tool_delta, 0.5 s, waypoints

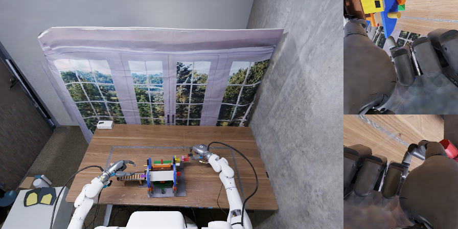R 133 1195 740, -26 95 15, 4 17 -98, 15, tips -68 -149 224, -67 -172 225, -35 -148 128, -15 -150 123, 1 -156 117. L -271 1116 581, 77 64 3, -4 0 100, 43, tips -61 144 221, -60 197 222, -27 155 120, -5 155 118, 13 161 109. Camera 1312, -1 71 70, 100 1 0

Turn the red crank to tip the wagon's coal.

R492514476500500500485m500500500 L501501501500500500502t500501500i500500500m500500500l500500500
